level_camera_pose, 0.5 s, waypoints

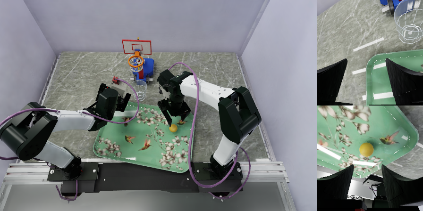R 87 788 407, -7 100 1, 89 6 45, 63. L -208 783 535, 3 39 92, 91 37 -19, 85. Camera 878, 1 85 53, 100 -1 0
R522697352493600501589506545063 L448696384503539592591537481085

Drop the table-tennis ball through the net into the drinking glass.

R521700351494600498589506544064 L448696384503539592591537481086
